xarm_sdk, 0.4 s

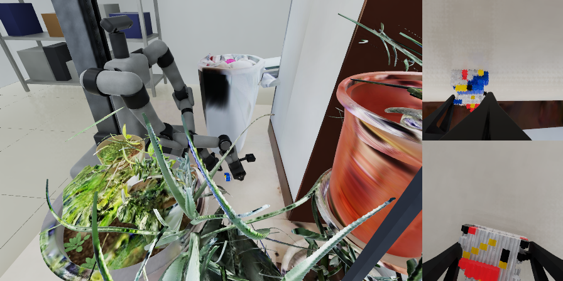R 504 -9 31, 34 21 -92, 33 -94 -10, 66. L 400 3 47, 61 19 -77, -22 97 6, 0. Camera 430 -843 818, -8 82 -56, 100 10 0
right.set_servo_cartesian([504.3, -9.4, 31.0, -174.0, -22.7, 17.2])
right.set_gripper_position(620)
left.set_servo_cartesian([400.0, 3.1, 46.7, 175.3, 39.4, -170.0])
left.set_gripper_position(0)

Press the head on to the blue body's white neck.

right.set_servo_cartesian([505.4, -10.7, 28.1, -174.0, -22.7, 17.6])
right.set_gripper_position(560)
left.set_servo_cartesian([400.5, -6.0, 37.9, 176.2, 39.3, -170.3])
left.set_gripper_position(1)
